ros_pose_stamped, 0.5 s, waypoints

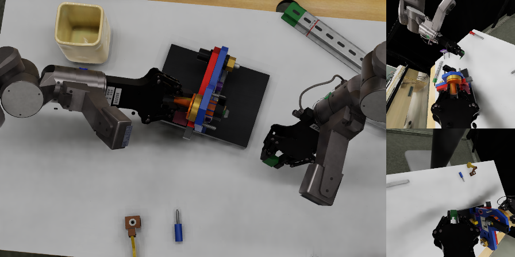R 318 -123 93, -31 45 -83, 33 88 35, 20. L 393 34 129, 8 -91 -41, -79 19 -58, 18. Camera 149 -7 1087, 20 2 -98, 10 -99 0
right_pose: {position: {x: 0.3181, y: -0.1234, z: 0.0928}, orientation: {x: -0.130, y: -0.949, z: -0.212, w: 0.194}}
right_gripper: {position: 0.0197}
left_pose: {position: {x: 0.3929, y: 0.0344, z: 0.1294}, orientation: {x: 0.391, y: -0.742, z: 0.502, w: 0.210}}
left_gripper: {position: 0.0180}

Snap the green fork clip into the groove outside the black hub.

right_pose: {position: {x: 0.3440, y: -0.1102, z: 0.1324}, orientation: {x: -0.315, y: -0.822, z: -0.351, w: 0.320}}
right_gripper: {position: 0.0000}
left_pose: {position: {x: 0.3929, y: 0.0345, z: 0.1294}, orientation: {x: 0.391, y: -0.742, z: 0.502, w: 0.210}}
left_gripper: {position: 0.0000}
